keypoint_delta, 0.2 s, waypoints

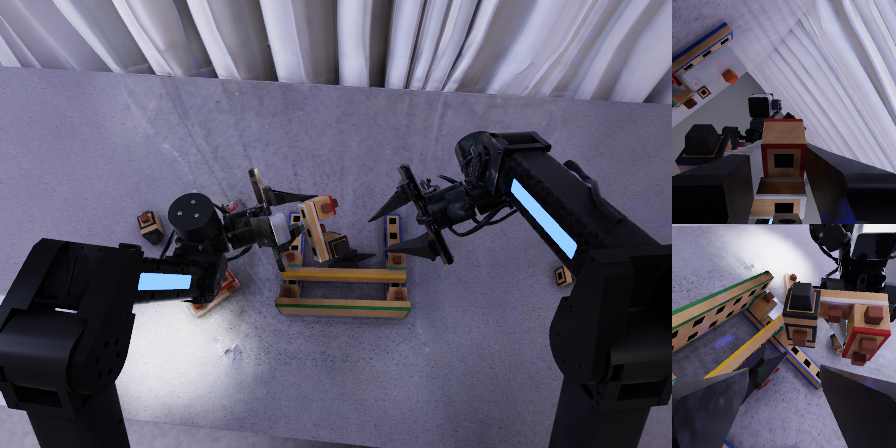R 63 567 246, -85 51 -15, -45 -54 71, 53. L -48 563 293, 93 7 36, -25 -60 76, 31. Camera 709, -2 91 42, 100 2 0

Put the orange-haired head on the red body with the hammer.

R509492499530538513514534531 L504490499506524484494508504
